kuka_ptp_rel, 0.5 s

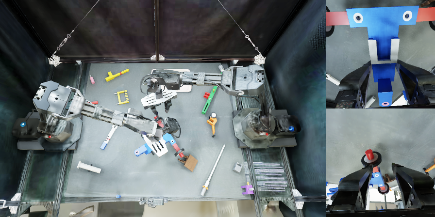R joints -14 27 -14 13 85 55, 49 -19 118, -24 -10 -97, 35 -94 1, 34. L joints -11 25 -4 0 68 -44, -93 25 80, 0 -1 -100, -85 -52 1, 44. Camera -319 -5 974, 41 -2 -91, -2 -100 2

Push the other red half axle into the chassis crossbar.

R: PTP_REL {A1 0.29, A2 -4.42, A3 2.56, A4 -0.79, A5 1.30, A6 2.42}
L: PTP_REL {A1 -0.10, A2 0.74, A3 -0.25, A4 0.02, A5 -0.49, A6 -7.90}
L: GRIP(0.0)
